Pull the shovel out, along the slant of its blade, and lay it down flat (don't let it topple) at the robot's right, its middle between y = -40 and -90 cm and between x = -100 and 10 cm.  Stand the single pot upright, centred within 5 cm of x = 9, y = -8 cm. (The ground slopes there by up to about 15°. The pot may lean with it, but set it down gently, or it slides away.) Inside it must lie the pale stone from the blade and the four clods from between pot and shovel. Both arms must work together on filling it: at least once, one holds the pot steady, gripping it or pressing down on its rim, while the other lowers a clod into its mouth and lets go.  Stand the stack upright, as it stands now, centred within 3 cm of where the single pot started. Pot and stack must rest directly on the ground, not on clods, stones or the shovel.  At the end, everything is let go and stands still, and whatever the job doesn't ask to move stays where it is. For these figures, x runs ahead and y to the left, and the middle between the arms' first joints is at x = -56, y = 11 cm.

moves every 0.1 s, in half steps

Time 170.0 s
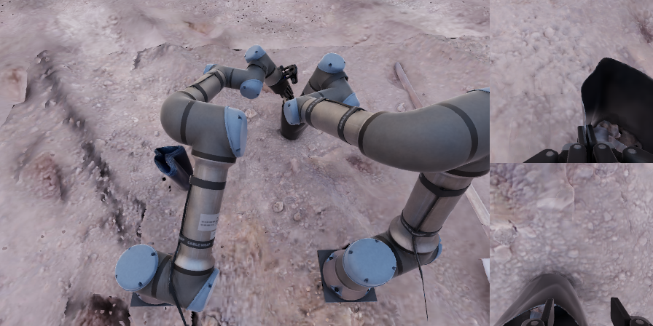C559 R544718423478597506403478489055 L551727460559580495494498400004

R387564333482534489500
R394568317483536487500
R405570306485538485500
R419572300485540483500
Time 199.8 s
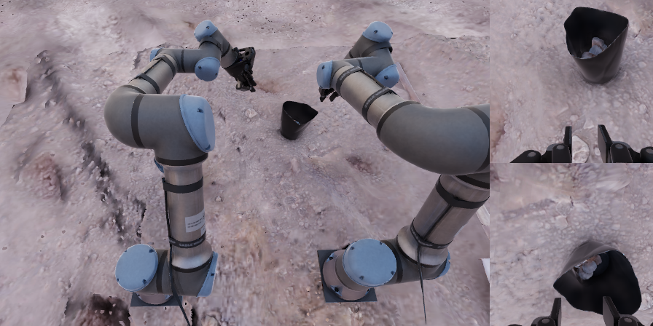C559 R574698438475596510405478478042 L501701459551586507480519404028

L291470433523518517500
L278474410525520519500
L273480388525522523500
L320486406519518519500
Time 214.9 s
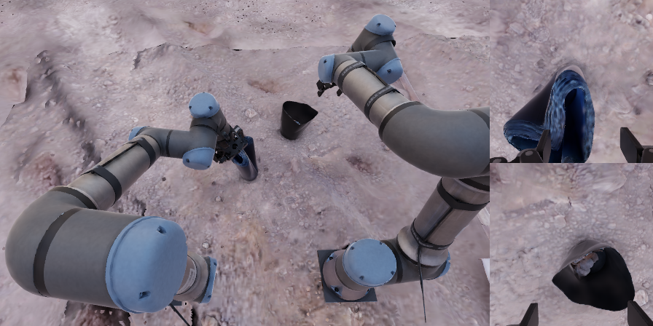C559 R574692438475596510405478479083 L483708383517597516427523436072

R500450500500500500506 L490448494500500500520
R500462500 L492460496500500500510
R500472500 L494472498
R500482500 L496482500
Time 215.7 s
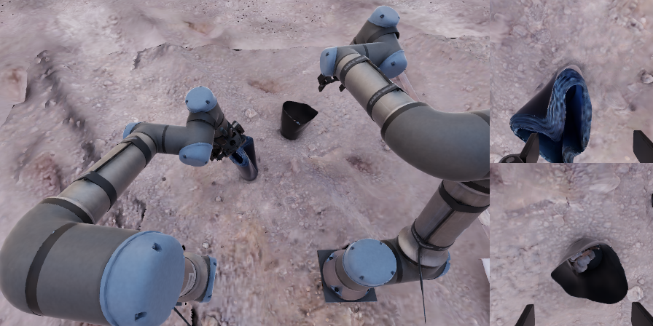C559 R574687438475596510405478479087 L482702382517597516427523436087

L500496502
L500496502
L498496502
L498496502
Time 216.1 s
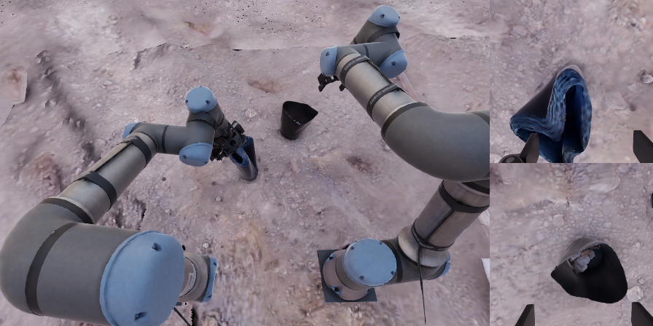C559 R574687438475596510405478479087 L482702382517597516427523436087

L498496502
L500496502
L500496502
L500496502
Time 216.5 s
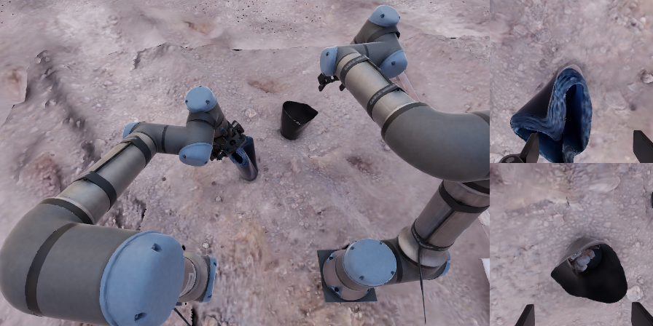C559 R574687438475596510405478479087 L482702382517597516427523436087

hold
hold
hold
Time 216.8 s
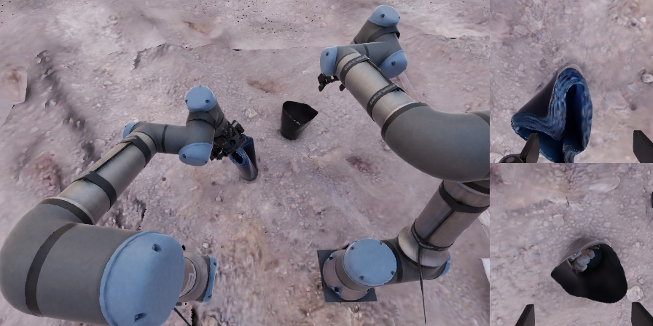C559 R574687438475596510405478479087 L482702382517597516427523436087

hold
hold
hold
hold
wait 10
done
